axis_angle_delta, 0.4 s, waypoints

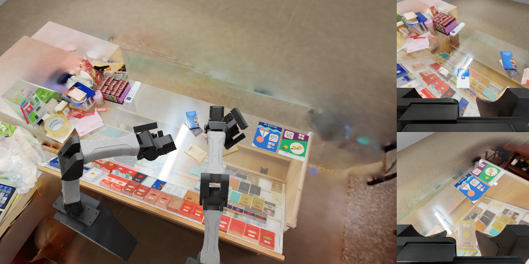R 548 -158 88, 59 -36 -72, -62 -77 -12, 74. L 334 115 104, 52 46 -72, 65 -76 -2, 73. Camera -100 -317 1223, 47 22 -86, 42 -91 0

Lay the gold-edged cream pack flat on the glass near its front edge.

right position: -0.7 0.0 -3.7; rotation: -0.40 0.84 -0.37 4.5
left position: 0.0 0.0 0.0; gripper: 7.2
